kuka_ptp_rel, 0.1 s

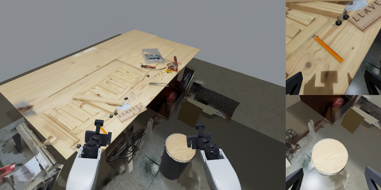R joints 6 -10 1 96 -1 -41 0, 593 -286 116, 77 -7 -64, 3 -99 14, 89. L joints -6 8 -1 -98 0 41 0, 599 275 138, 79 6 -61, -2 -99 -13, 89. Torso joints -100. Base. Camera 155 60 866, 73 -3 -68, -1 -100 3

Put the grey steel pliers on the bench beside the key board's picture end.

SET_base({forward 5.0, left -1.4, turn_left 0.40})
